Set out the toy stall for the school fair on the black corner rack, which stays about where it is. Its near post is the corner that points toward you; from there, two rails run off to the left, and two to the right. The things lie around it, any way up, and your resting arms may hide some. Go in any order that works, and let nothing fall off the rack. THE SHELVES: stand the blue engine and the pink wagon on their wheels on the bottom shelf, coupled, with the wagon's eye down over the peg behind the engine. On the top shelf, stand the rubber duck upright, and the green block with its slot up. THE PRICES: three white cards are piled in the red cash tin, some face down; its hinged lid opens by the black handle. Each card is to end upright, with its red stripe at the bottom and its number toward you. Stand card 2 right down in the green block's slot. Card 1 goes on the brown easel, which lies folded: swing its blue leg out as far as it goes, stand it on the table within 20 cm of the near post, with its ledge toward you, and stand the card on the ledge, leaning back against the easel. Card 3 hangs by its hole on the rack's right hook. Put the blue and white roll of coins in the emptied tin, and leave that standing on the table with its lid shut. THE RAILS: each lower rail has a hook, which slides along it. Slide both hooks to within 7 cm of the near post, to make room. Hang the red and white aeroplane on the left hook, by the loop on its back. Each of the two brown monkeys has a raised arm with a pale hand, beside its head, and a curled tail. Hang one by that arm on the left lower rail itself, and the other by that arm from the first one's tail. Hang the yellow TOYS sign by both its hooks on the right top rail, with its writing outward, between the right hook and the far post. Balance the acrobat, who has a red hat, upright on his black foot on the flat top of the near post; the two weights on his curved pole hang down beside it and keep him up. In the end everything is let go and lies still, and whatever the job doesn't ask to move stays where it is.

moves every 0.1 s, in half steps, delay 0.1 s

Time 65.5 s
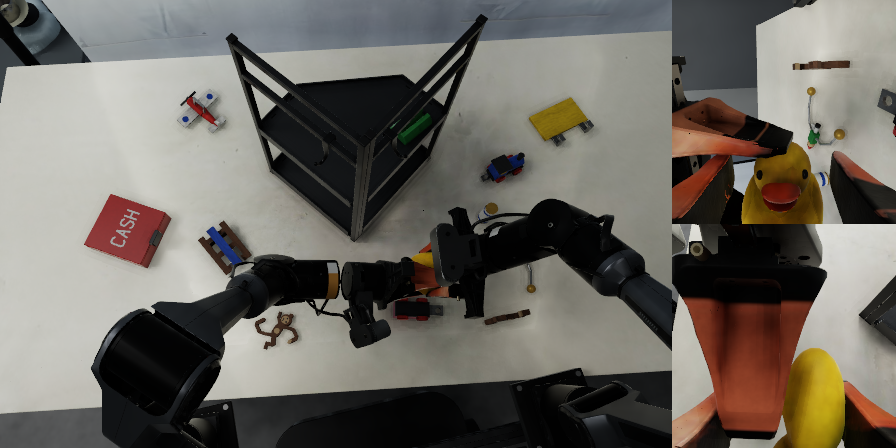C572 R539684291447584493495505600062 L540683285595532504468595498061

hold
L500500500500500500461
L500500500500500500461
L500498500500500500476
L500498500500500500490
L500498500500500500490
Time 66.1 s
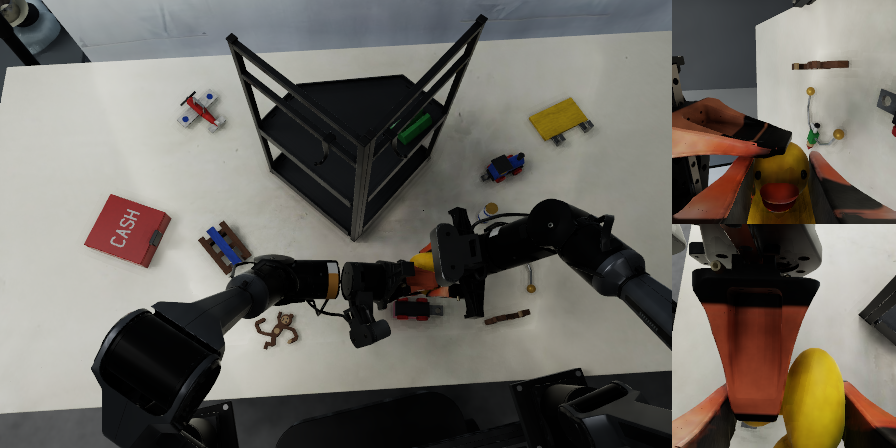C572 R539684291447584493495505600062 L540683285595532505468595498033

L500498500500500500490
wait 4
R501500502500500500522
R501500502500500500522
R500500500500500500514
hold
hold
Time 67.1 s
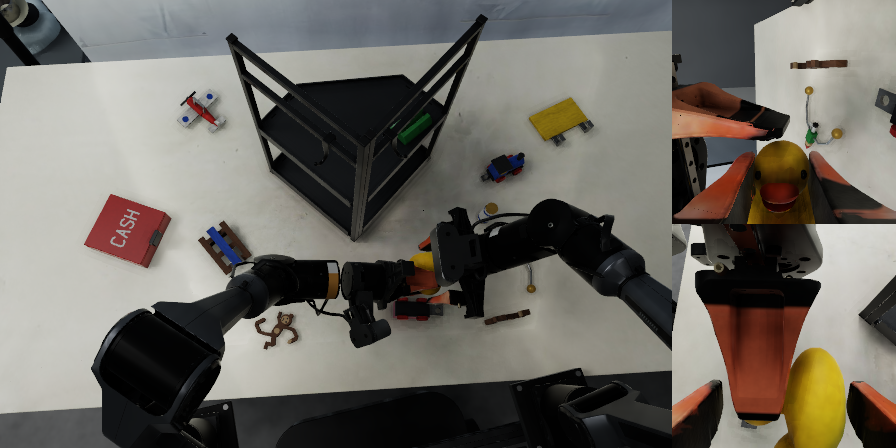C572 R539684291447584493495505600083 L540683285594533505467595497033

hold
R504490501
R511482503
R520470502
R528460504
R541446504
R549436504
R538454501
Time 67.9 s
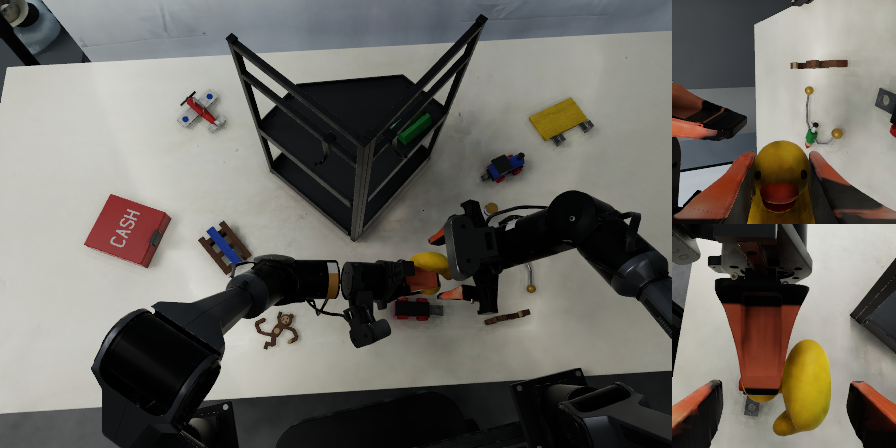C572 R544675292445584494495504600083 L540683285594533505467595497033

R525476499
R514494498
R508498500
R509498502
R507498502
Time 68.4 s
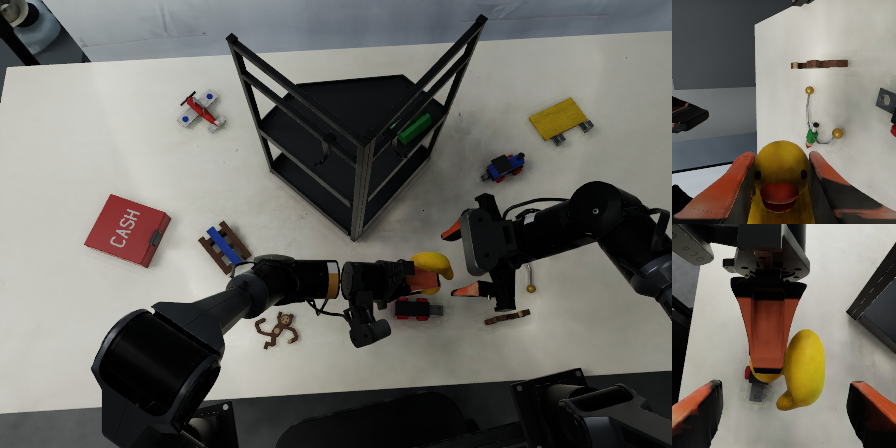C572 R546672291446584493494505600083 L540683285594533505468595497033

R506498500
hold
hold
hold
hold
